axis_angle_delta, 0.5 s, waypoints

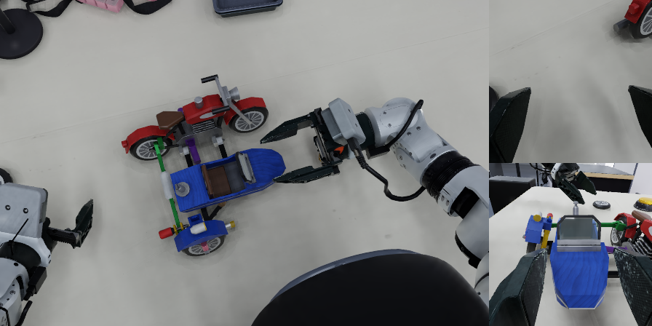R 278 -47 93, -1 100 -7, 100 2 6, 51. L 313 244 64, 75 -35 -56, -46 -88 -7, 78. Camera 76 54 684, 33 -10 -94, -28 -96 0

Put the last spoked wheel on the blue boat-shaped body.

right position: 0.0 0.0 0.0; rotation: 0.92 -0.30 -0.24 0.1; gripper: 5.2
left position: 1.4 5.9 -1.9; rotation: -0.14 -0.07 0.99 16.0; gripper: 7.9
